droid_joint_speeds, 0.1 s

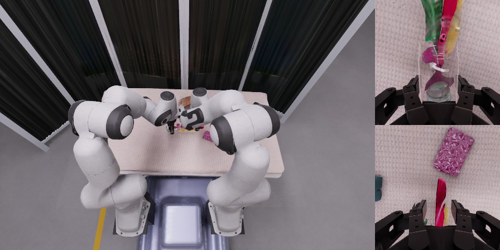R joints 5 9 12 -143 -4 151 67, 450 -105 90, 0 0 -100, -100 2 0, 40. L joints 13 17 -34 -140 21 152 -4, 445 56 66, 0 0 -100, -98 -17 0, 54. Camera -194 -38 1204, 50 -1 -86, 0 -100 1

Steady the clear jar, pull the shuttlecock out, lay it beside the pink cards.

[-0.01, 0.00, 0.01, 0.01, 0.03, -0.02, 0.00, 1.00, 0.00, 0.00, 0.00, 0.00, 0.00, 0.00, 0.00, 0.83]
